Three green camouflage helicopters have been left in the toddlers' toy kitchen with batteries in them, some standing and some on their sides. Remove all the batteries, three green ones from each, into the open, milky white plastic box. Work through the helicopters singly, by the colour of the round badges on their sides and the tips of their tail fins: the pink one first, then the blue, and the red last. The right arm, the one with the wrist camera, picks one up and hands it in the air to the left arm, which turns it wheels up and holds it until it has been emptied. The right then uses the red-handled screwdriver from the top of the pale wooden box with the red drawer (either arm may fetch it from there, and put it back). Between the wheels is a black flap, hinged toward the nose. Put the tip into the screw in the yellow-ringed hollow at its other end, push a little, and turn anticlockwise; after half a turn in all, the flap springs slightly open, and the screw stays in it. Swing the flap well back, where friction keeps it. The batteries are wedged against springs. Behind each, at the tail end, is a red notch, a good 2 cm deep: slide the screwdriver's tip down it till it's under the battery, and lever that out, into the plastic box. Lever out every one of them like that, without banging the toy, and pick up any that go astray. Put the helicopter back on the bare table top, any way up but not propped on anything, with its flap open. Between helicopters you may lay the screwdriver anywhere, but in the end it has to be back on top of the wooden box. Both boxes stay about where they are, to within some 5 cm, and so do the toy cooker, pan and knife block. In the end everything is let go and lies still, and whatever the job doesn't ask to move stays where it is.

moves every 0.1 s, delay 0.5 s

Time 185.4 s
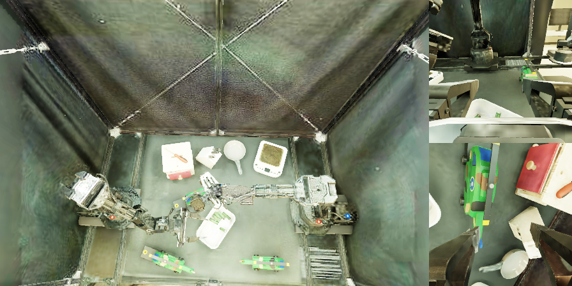C565 R492768325466590525442458570061 L495765274599513495505497600062

R521491472501481492500
R521492473501481492500
R521492473500480492500
R521492473500480492500
R520493474499481492500
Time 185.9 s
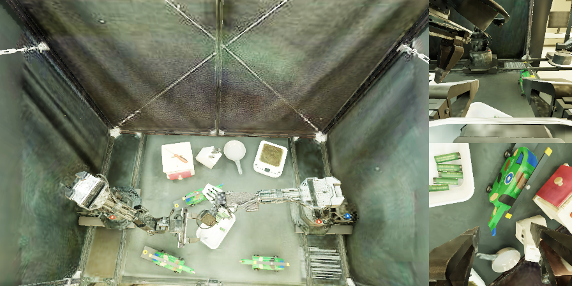C565 R499768314476595520417470547061 L496763273599511495505498600062

R521494473499480492500
R521495473499480492500
R521495473499480492500
R521496474498480492500
R521496475498479493500
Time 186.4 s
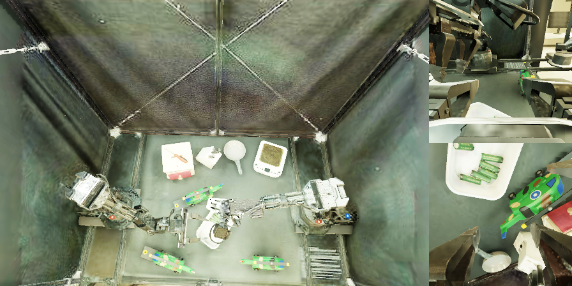C565 R507768303487598515403484518061 L496763273599511495506498600062

R521496475497480493500
R522496474497479493500
R522497475497479493500
R521497475496480493500
R521498475496480493500
